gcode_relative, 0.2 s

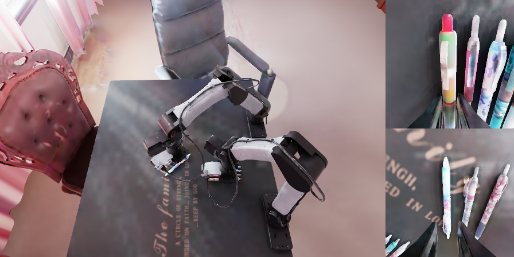R 377 -7 67, -1 -1 -100, 70 -72 0, 25. L 174 59 14, -1 1 -100, 0 -100 -1, 18. Camera 316 455 948, -1 -57 -82, -100 2 0

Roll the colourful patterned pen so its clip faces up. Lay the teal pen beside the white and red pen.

T1 G91 G1 X0.0 Y0.0 Z0.0 A0.0 B0.0 C0.0 S25.8
T2 G91 G1 X0.0 Y-0.4 Z17.9 A0.2 B0.2 C0.0 S18.0
